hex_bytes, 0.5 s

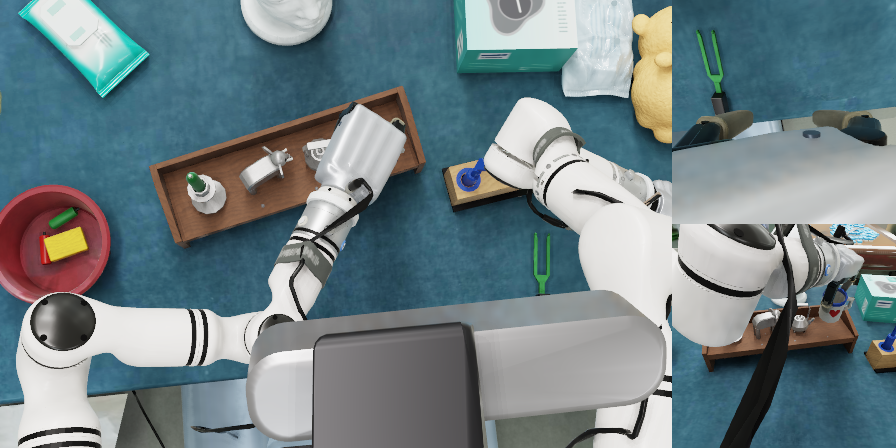R 417 959 123, -3 98 -20, 100 2 -5, 46, tips -6 65 132, -6 134 139, -13 89 82, -31 89 77, -50 95 73. L 48 942 238, 6 96 26, 52 -25 82, 51, tips -6 58 131, -5 130 138, 6 83 82, 24 84 76, 43 90 74. Camera 1111, 0 99 15, 100 0 0

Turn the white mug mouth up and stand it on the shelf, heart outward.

8047FC7FD8008008008D58008008008008008008008008008008008008008008008CE9728FBA9765D563FFF800800800800800800800800800800800800800800800
